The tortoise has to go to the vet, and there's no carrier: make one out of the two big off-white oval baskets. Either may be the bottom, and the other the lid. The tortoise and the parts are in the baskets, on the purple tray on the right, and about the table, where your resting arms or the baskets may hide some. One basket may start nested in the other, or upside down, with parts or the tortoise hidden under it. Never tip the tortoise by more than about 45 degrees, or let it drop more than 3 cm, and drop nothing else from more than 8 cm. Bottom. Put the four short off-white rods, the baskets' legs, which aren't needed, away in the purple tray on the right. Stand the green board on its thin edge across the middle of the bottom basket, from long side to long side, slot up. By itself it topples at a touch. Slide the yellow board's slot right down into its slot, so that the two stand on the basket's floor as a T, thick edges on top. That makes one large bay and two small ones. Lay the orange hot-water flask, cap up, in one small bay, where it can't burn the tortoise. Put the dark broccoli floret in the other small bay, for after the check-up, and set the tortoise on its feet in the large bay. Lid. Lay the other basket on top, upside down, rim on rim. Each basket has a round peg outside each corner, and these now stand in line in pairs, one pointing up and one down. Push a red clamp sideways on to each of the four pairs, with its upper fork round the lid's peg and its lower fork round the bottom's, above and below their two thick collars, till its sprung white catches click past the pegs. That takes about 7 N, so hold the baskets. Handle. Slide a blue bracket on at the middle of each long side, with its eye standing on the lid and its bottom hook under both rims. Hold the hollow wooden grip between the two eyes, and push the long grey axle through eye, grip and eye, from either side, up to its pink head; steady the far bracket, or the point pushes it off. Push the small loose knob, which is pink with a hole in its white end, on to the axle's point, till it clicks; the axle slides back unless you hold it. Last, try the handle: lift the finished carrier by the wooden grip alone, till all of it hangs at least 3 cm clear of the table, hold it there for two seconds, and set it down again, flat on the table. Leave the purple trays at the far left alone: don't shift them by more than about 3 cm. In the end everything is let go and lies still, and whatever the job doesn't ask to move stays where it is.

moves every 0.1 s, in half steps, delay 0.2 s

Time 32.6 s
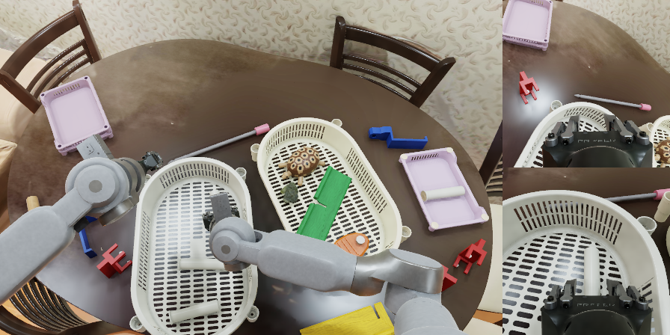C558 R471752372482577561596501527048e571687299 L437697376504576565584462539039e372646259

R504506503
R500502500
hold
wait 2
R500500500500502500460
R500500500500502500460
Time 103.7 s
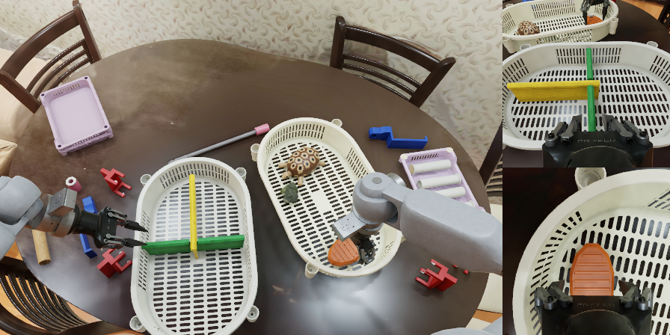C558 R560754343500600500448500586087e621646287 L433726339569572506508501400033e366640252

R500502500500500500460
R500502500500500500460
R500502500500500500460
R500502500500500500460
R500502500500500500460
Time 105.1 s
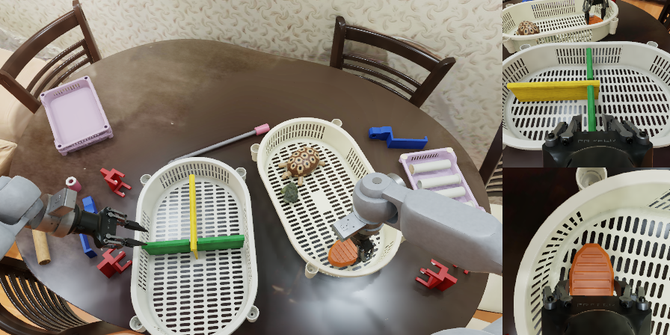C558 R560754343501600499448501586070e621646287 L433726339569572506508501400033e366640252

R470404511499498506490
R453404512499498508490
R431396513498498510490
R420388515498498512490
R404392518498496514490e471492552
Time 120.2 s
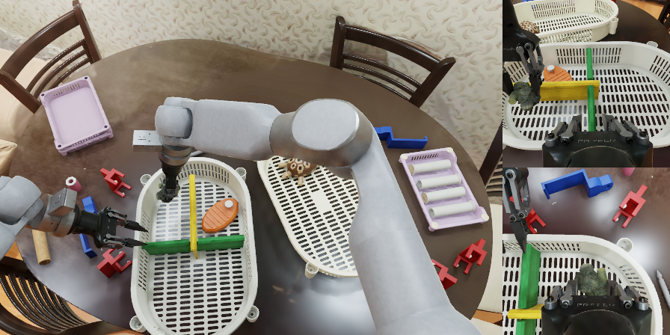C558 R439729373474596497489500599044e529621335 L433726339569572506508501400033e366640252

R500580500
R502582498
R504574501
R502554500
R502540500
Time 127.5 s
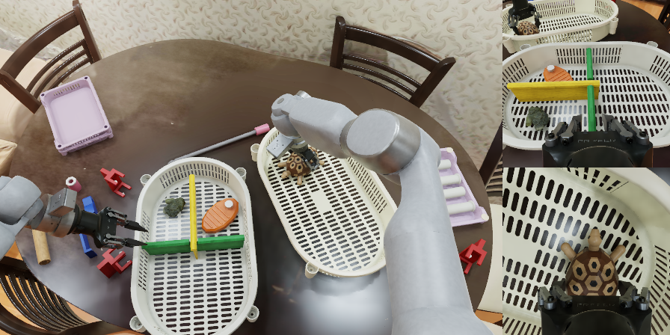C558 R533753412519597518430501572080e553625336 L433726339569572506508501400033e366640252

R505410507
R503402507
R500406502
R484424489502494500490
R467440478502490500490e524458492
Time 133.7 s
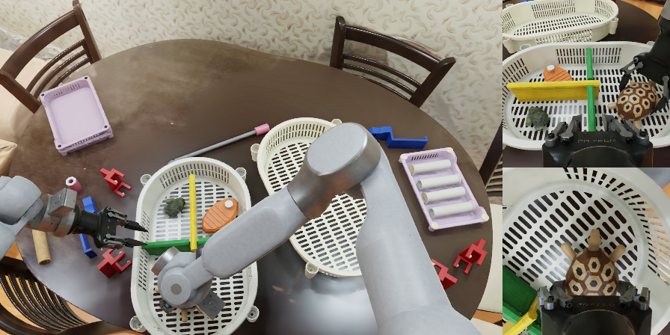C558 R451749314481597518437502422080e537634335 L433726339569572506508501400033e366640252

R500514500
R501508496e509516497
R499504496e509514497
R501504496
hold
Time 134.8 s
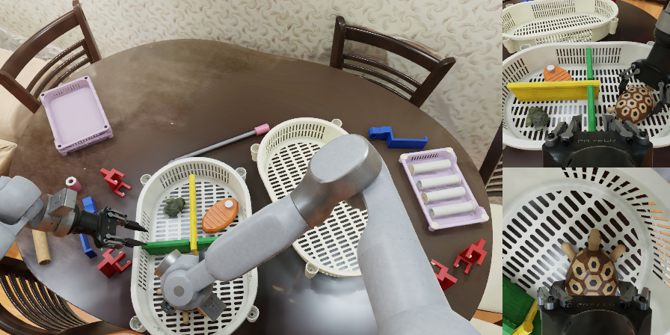C558 R451752315480596518437501423093e539640334 L433726339569572506508501400033e366640252

R501502496
R501502494
R501502494
R501504494
R505488493
R508474491
R512446488
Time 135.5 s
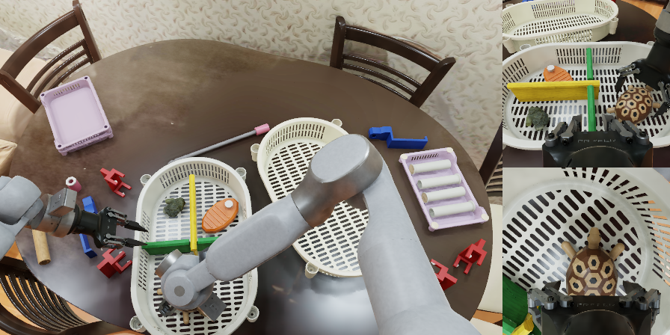C558 R451752314480596518437501423098e541639334 L433726339569572506508501400033e366640252

R517426485e534484506
R524420492499500504500e554486503
R531426497497504508500
R554440519500508514500
R567448536501512520500
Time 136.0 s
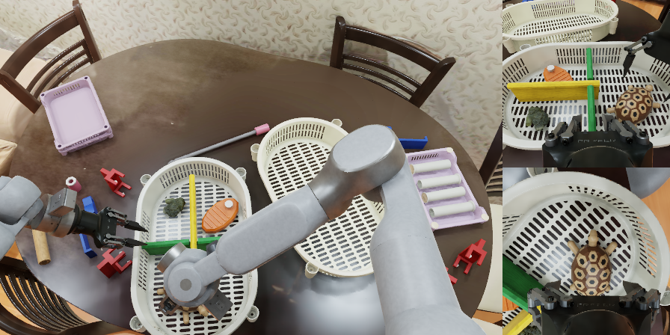C558 R456735313478596517435499424098e553634334 L433726339569572506508501400033e366640252

R595460551502520523500
R607466561508526524500
R617480561513530518500e660500428
R618486559516530515500e637506420
R618500555519532505500
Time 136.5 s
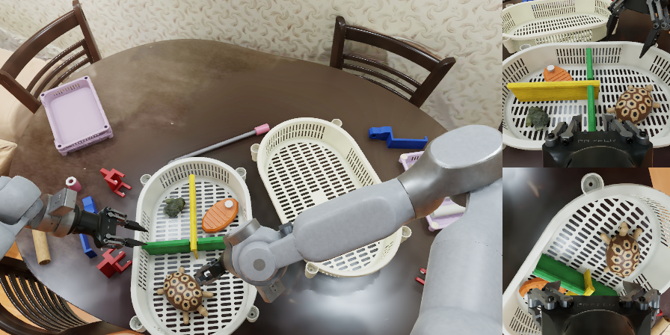C558 R478723329463588531423491437098e586629326 L433726339569572506508501400033e366640252

R620506559524532500500
R607518551527526495500
R607530549527524486500
R584536533521516485500e514528480
R568538530518512487500e509530485
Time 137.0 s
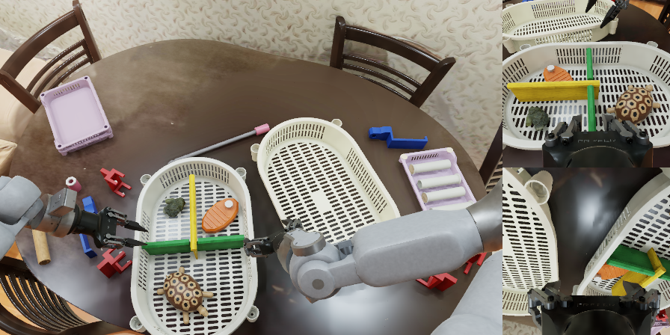C558 R506723347475575561410504457098e606631312 L433726339569572506508501400033e366640252

R544530518512508492500
R529524507505504495500
R512514500
R507510497
R505506497
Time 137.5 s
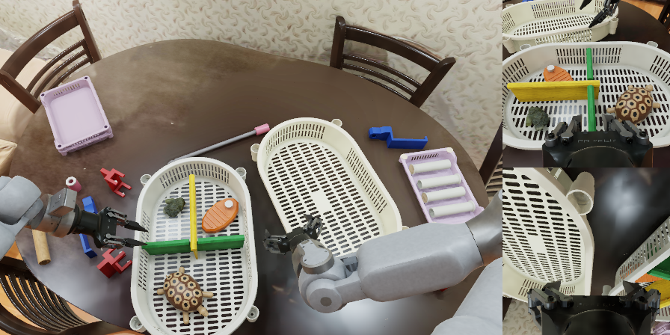C558 R515727352483569570408514464098e607635310 L433726339569572506508501400033e366640252

R503506496
R503506496
R503506496
R503506496
R503506496
R503504496
R500502498
R500502498
hold
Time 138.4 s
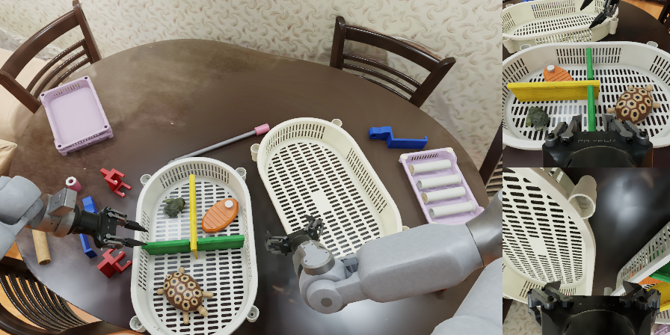C558 R516728352483570570408514464098e607635310 L433726339569572506508501400033e366640252

R500502498500500500460
R500502498500500500460
R500502498500500500460
R500500500500500500466
R500500500500500500478
R500500500500500500489
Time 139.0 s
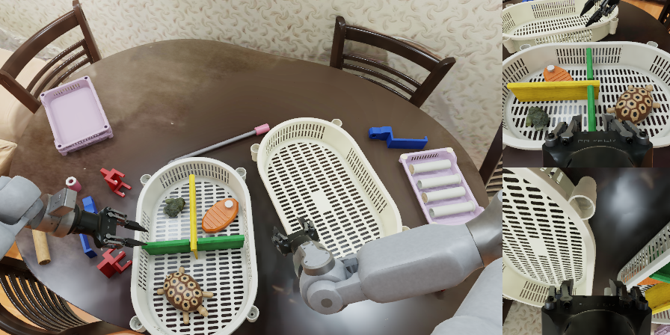C558 R516728352484570570408514464048e607635310 L433726339569572506508501400033e366640252

hold
hold
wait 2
R496514511
R494526523
R491542539
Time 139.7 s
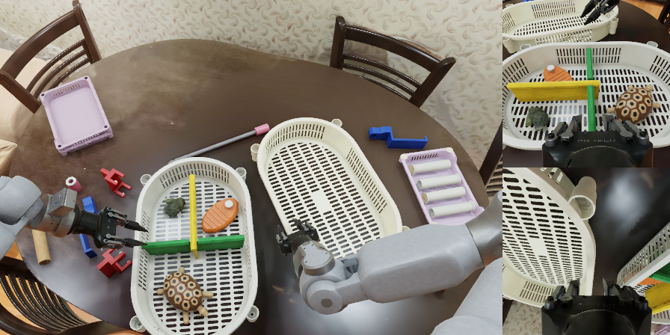C558 R516729353484569570408514464037e606636311 L433726339569572506508501400033e366640252

R489552551
R492544547
R496532536
R494522525
R495518519
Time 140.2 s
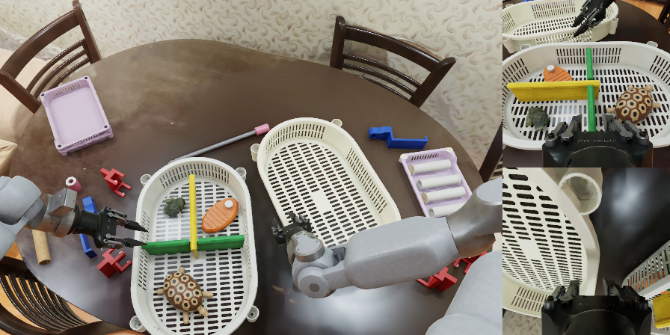C558 R514740362484570570408514464037e602639314 L433726339569572506508501400033e366640252

R496510510
R498502502
hold
hold
hold
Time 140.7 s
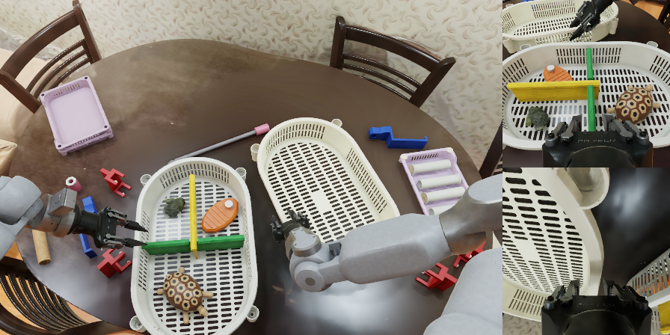C558 R513742365484569570408514464037e600640315 L433726339569572506508501400033e366640252

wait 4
R500502500498500498463
R500502500498500498463
R500498502500500500475
R501498504502500500484
R501498504502500500484
R501498504502500500484
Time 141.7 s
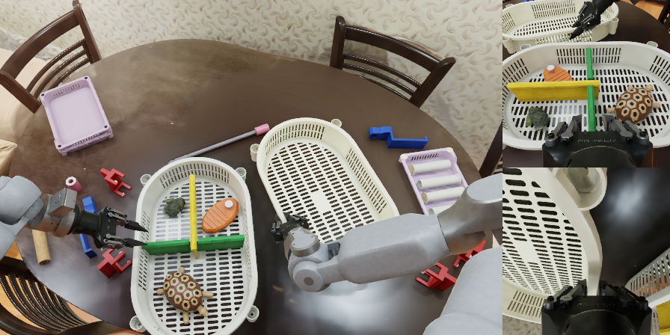C558 R513742364484570569408515464016e600640315 L433726339569572506508501400033e365640251

R501498504
R501498504
R501498504
R501498504
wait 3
R500486500497500504490 L506492499510500504500
R498474500497502508490 L512484500517500505500
R498458502496502510490 L533460496534502512500
R494454501494502513490 L548442494550502519500
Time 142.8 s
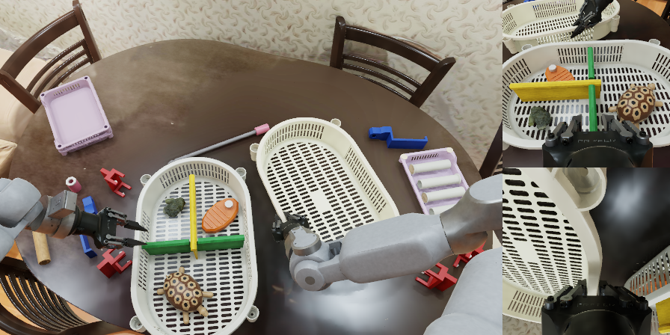C558 R513740364483571569407512465016e602638314 L433725339568573511509507401033e363638246

R493438503493504517490 L567422485560508518500
R491426503493504519490 L576420481564510517500
R489416504492506521490 L577418479567514511500
R487414504490508523490 L577422475566516507500
R485412506488508524490 L573426476564518503500e496508438
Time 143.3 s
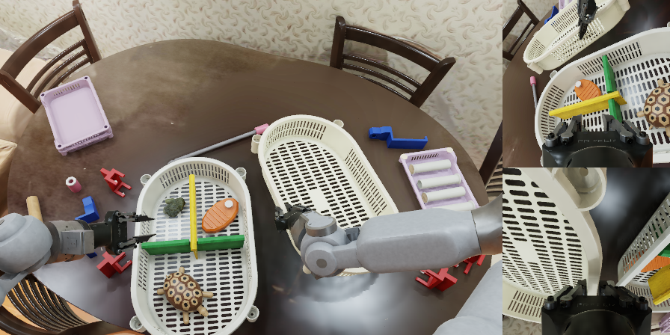C558 R512728364476573564406498467016e610632308 L442710341556569547502555416033e357633230

R487410506488508524490e536482457 L573426474565520501500e498514451
R486410508488510522490e531486463 L566424481563522497500
R487412506484512522490 L566424481562526494500
R485414506482510521490 L558430483560528492500
R486408512484510520490 L555432485559530490500
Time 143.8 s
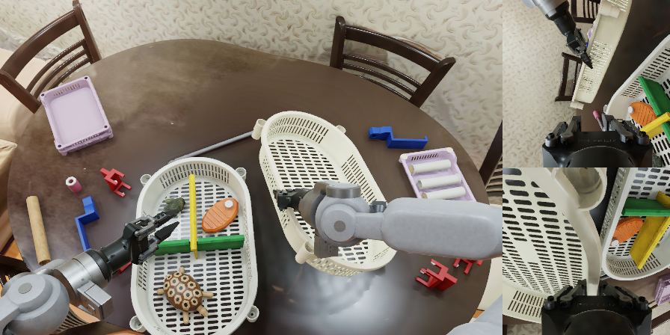C558 R509707364466576555406472480016e618625299 L461687337567527569490595472033e356635218

R488410512481512517490 L554432491555534489500
R489410514479512517490 L554432491553538489500
R489410516479510515490 L552428495551540486500e523556565
R491412517480510513490 L551424499549542484500e533558581
R489412516478510512490e489496518 L549424500543542483500
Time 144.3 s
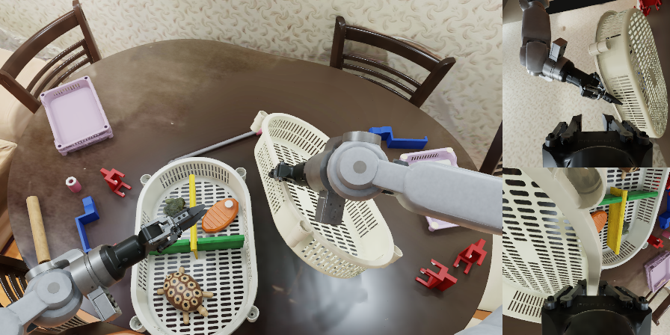C558 R506688364459580543410457495016e620621297 L476669332587490548499598522033e359642226

R487412514476510512490e484498524 L548428502537542486500
R487416516474510512490 L540438505528536489500
R489422514472508509490 L532448505522530492500
R491440517481506507490 L519468505515520494500
R493458515487504504490 L511478508511510496500
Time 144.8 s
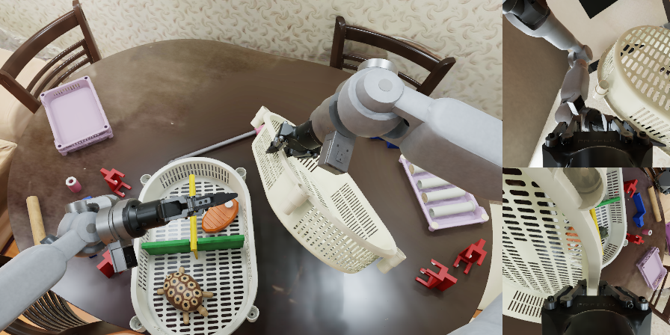C558 R504667366454586523415450518016e616619302 L490649328594467502528582549033e369652250

R495480503494500501490 L503494505
R495488503 Le500488510
R498496500 Le499488508
R498496500
R498496500
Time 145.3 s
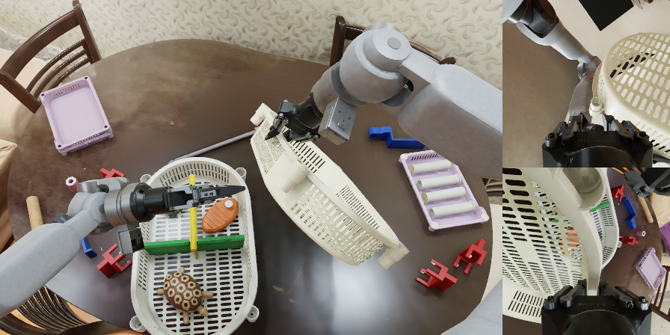C558 R503662367453586520416450522016e613617306 L492646329594465496532579552033e373651257

R496496497
R496496497
R498496500
R498496500
R498496498
R498496498
R496496499
R498496500
R498496498 L518500503
R498496498 L536498504498502498500
R498496500 L559492500
R498496500 L571492500
R498496498 L566486495
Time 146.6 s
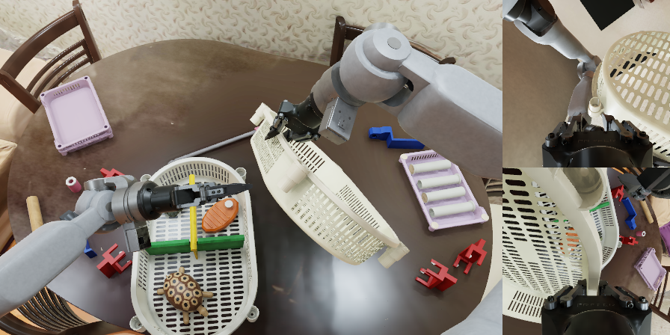C558 R503662367453586520416450522016e613617306 L498645330593464496533579551033e375652260

R498496498 L556480493
R498496500 L539482495
R498496500 L530486493
R498496498 L523488496e506492513
R498496498 L521488495e506490515
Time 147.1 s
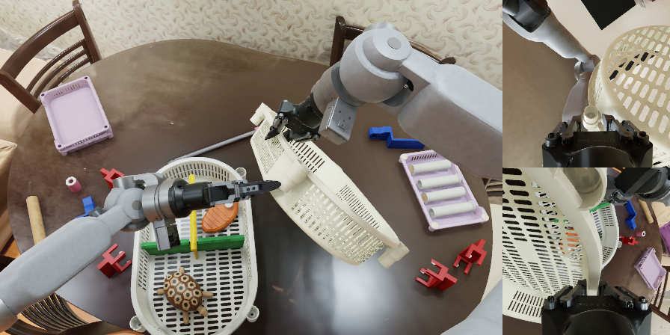C558 R503662367453586520416450522016e613617306 L510642330593464496533580551033e379653265

R498496500 L515496494
R498496500 L507500497
R498496498
R498496498
R498496500 L502500498
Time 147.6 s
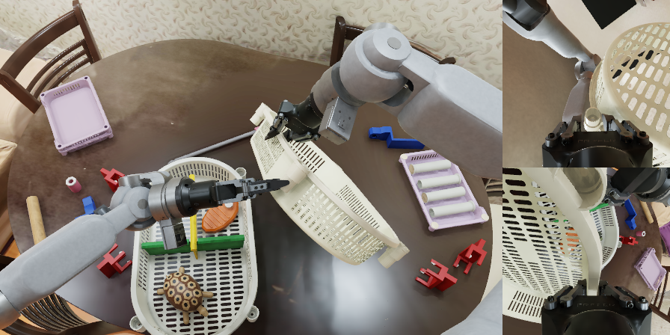C558 R503662367453586520416450522016e613617306 L513641330593464495533579551033e380652267

R498496500 L502500498
R498496498
R498496498
R498496500
R498496500
R498496498
R498496498
R498496500
R498496500 L502500498500500498467
R498496498 L502500500500500498467
R498496498 L500500500500500498479
R498496500 L498500500500500500482
R498496500 L498500498500500500482
R498496500 L498500500500500500482
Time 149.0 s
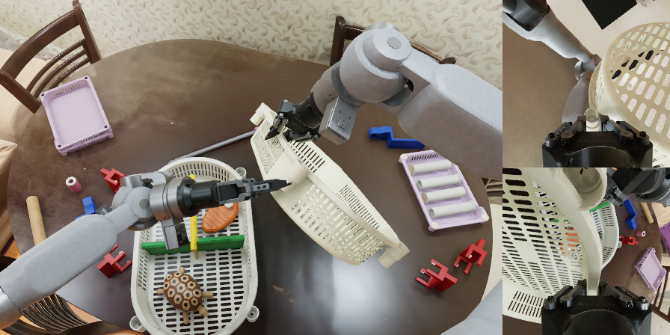C558 R503662367453586520416450521016e613617306 L513641329593464495534579551019e380653267

R498496500
R498496500
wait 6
R498500500500500500522
R498500500500500500522
R500502500500500500519
R502506498498500500506 L500496500
R502506498 L500496500
R504506499 L500496500
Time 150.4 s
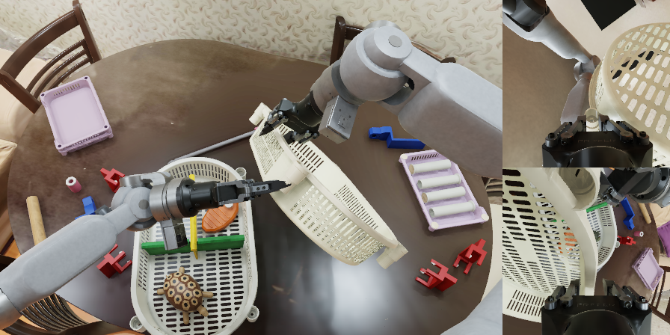C558 R503661367452586520417449521037e613617306 L513642329593464495533579551019e380653267

R502508498 L500496500
R502508498
R502508498
R511494496
R517480493
R528456491
R535444488
R540436489
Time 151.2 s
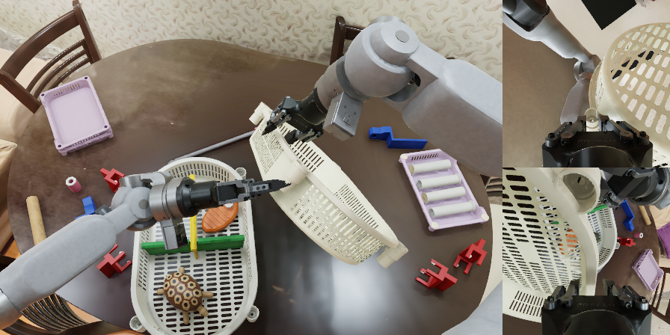C558 R505657366453586518416450521037e614616305 L513641329593464495533579551019e380653267

R540436489
R549450488495506503500
R555468485489510506500e527490462
R569504487476516510500e533500449
R577534487467520515500
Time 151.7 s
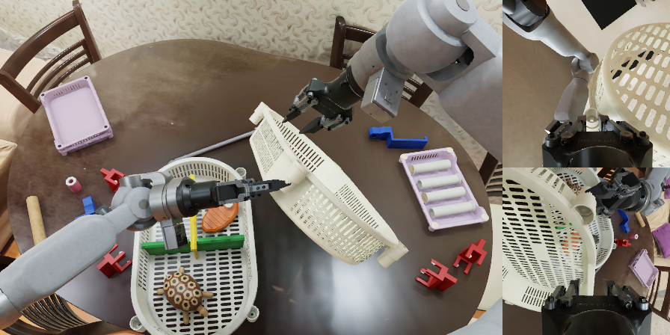C558 R516643361451585516418448525037e619615297 L513641329593464495533579551019e380653267

R600560485456528519500
R614572477448536520500
R621576478448542520500
R619576478450542520500
R622578476455546517500
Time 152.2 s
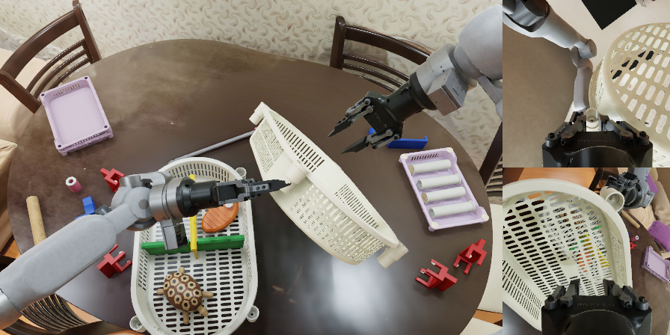C558 R539654356437578499439452563037e628618281 L513641329593464495533579551019e380653267

R622578474455550515500
R620576474459550513500
R620578474462552510500
R618576472467554504500
R620576472469554503500e504460430
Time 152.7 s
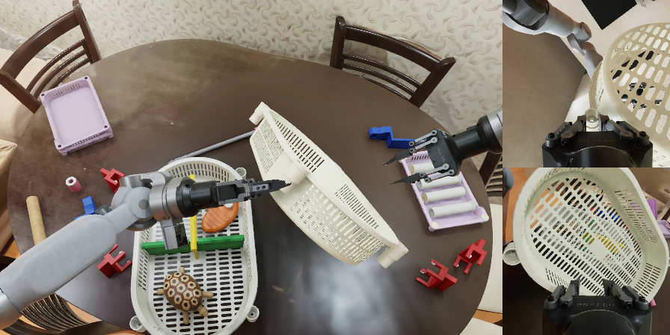C558 R569672350426567501479475595037e633619260 L513641329593464495533579551019e380653267

R613572471474550500500e500450439
R613574469475548494500
R588556474481540495500
R573548476485532495500
R545532483490520496500e496474485
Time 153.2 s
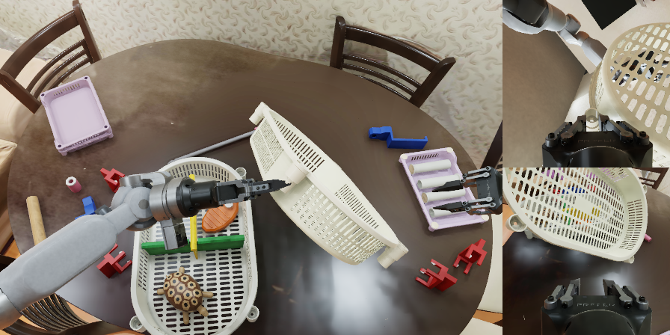C558 R596688345431570519522495597037e634613246 L513641329593464495533579551019e380653267

R531524485492512497500e497474493
R514512490496506497500
R509506493
R503504494
R501504494
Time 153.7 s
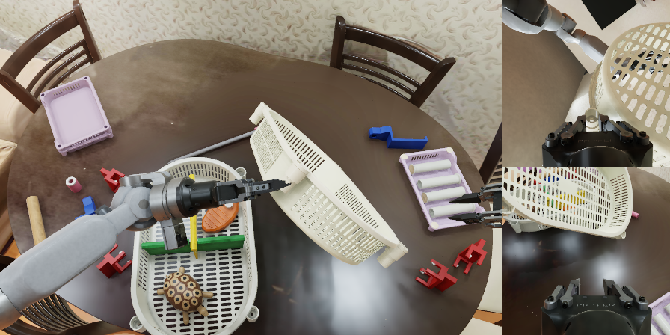C558 R602692343434572524532499595037e633609242 L513641329593464495533579551019e380653267

R501504494
R501504494
R501504494
R501504494
R501502496
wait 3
L503486505496496501490
L507470509493494505490
L508444512488492512490
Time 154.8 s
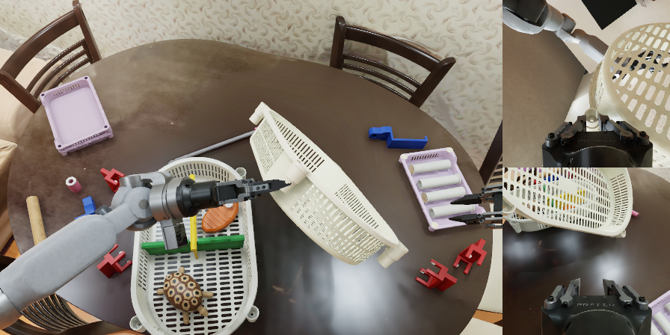C558 R602692343434572523533499595037e633609242 L513640330593464497533580550019e379651266

L511424518483488515490
L513414516483486515490
L516416515481486517490
L512422524479484519490
L510424534475480518490
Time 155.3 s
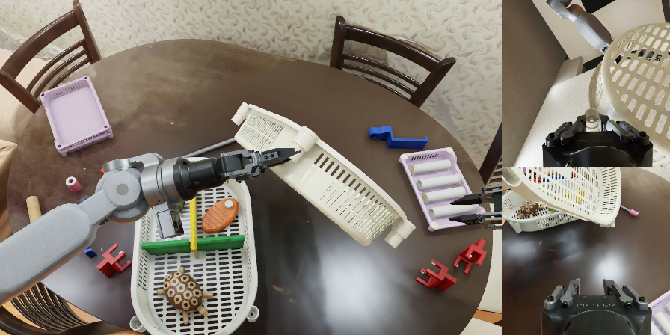C558 R602693342434572523533499595037e633609242 L516623337596477514516591538019e374640265

L505436543473478518490
L500442547471478517490
L492454558469476515490
L490460559469476513490e514456523
L479476565468474511490e516464523
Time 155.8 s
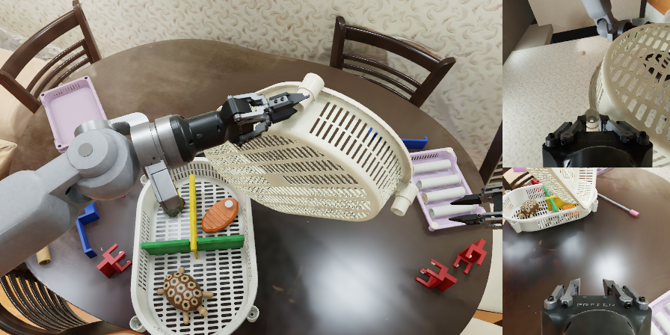C558 R602693342434572523533499595037e633609242 L517608348593497535498599514019e373625268

L472480570468474509490
L461494573468472509490
L455500573468472507490
L447514570467472504490
L442520569467472502490
